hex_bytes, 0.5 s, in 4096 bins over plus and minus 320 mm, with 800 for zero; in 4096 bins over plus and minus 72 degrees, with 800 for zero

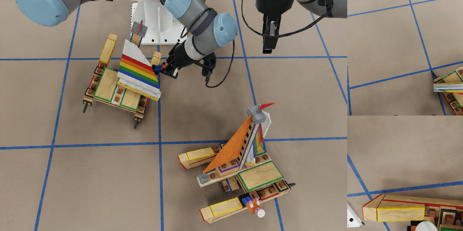R 0 690 505, -50 84 20, -19 11 -97, 28. L 264 437 407, 29 96 -5, -20 0 -98, 46. Camera 816, 4 91 41, 100 -5 0

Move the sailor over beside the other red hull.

6885CA7248D995156BFF2800800800800800800785
